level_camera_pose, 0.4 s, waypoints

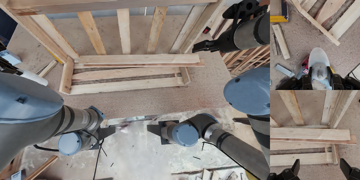R 325 343 326, -3 87 49, 100 0 6, 88. L -639 472 274, 0 100 0, 74 0 -67, 35. Camera 761, 3 94 34, 100 -3 0
R581586331497587549600500506088 L340618318500600500574500433035

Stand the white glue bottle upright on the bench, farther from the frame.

L316623341500600500555500416000
